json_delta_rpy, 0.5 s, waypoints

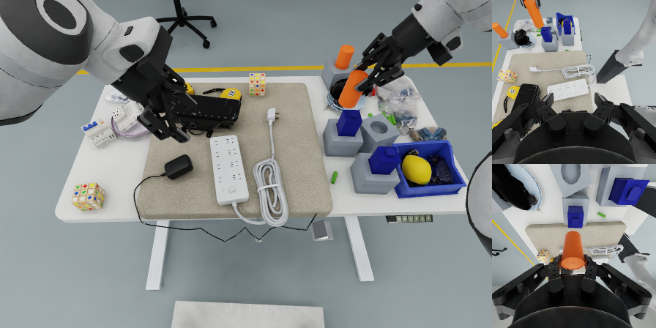R 626 -251 271, 0 52 -85, -100 -1 -1, 45. L 447 143 295, 1 -53 -85, -100 0 -1, 85. Camera 92 13 691, 54 2 -84, 4 -100 0

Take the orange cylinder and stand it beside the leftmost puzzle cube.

{"right": {"position": {"x": -53.2, "y": 187.9, "z": 17.2}, "rotation": {"roll": -1.8, "pitch": 0.8, "yaw": -1.1}, "grip": 0.06}, "left": {"position": {"x": 88.1, "y": -68.4, "z": -16.8}, "rotation": {"roll": -23.3, "pitch": 0.2, "yaw": -0.1}}}
